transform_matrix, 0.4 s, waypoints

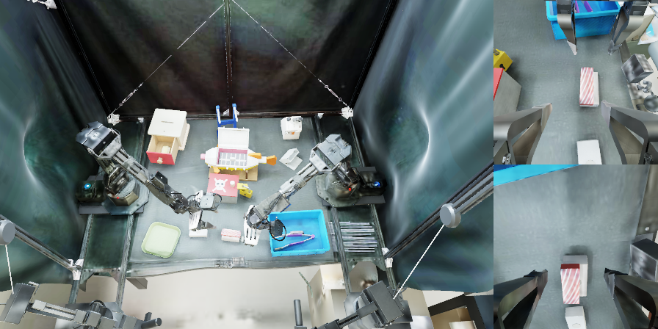R -218 -45 69, 3 20 -98, -98 18 1, 58. L -170 72 105, -9 -70 -71, -99 13 1, 58. Camera -690 -14 1340, 53 -3 -85, -4 -100 1
right matrix: -0.180 -0.983 0.030 -0.218 -0.963 0.182 0.200 -0.045 -0.202 0.007 -0.979 0.069; gripper: 0.058
left matrix: -0.084 -0.992 -0.093 -0.170 -0.704 0.125 -0.699 0.072 0.705 0.006 -0.709 0.105; gripper: 0.058

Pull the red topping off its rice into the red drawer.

right matrix: -0.180 -0.983 0.032 -0.219 -0.965 0.183 0.189 -0.048 -0.192 0.003 -0.981 0.066
left matrix: -0.115 -0.986 -0.121 -0.190 -0.678 0.167 -0.716 0.056 0.726 0.000 -0.688 0.083
